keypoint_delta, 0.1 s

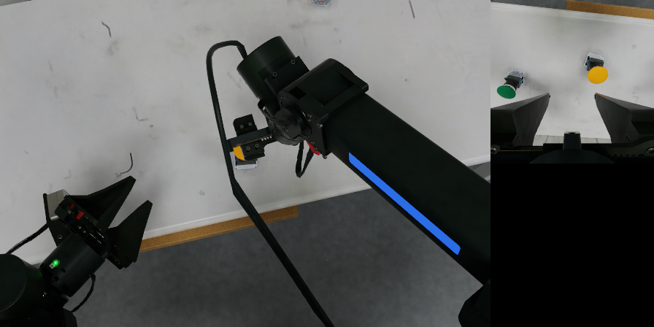R 54 663 258, -7 96 26, -95 2 -31, 66. L -146 615 145, 63 9 77, 13 97 -22, 70. Camera 817, 0 95 30, 100 0 0

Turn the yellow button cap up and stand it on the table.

R509491499506500500498502493 L500500500501504499499496501
